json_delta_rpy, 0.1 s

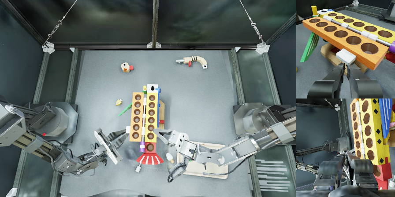R -60 2 211, 38 85 -37, -13 -35 -93, 0. L -50 120 107, 60 -71 -38, -76 -65 1, 0. Camera -146 29 828, 32 1 -95, 1 -100 0

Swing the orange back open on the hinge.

{"left": {"position": {"x": -0.7, "y": -1.0, "z": -3.7}}}
